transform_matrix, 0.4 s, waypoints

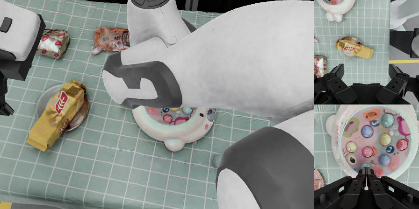R 499 57 75, 0 0 -100, -100 0 0, 2. L 328 258 318, 0 1 -100, -100 -2 0, 85. Camera 115 -31 840, 40 8 -91, 19 -98 0
right matrix: -0.004 -1.000 0.000 0.499 -1.000 0.004 0.004 0.057 -0.004 0.000 -1.000 0.075; gripper: 0.002
left matrix: 0.018 -1.000 -0.004 0.328 -1.000 -0.018 0.010 0.258 -0.010 0.004 -1.000 0.318; gripper: 0.085

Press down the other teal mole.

right matrix: -0.007 -1.000 -0.003 0.501 -1.000 0.007 -0.004 0.056 0.004 0.003 -1.000 0.073; gripper: 0.000
left matrix: 0.058 -0.998 -0.005 0.331 -0.998 -0.058 0.010 0.259 -0.010 0.004 -1.000 0.311
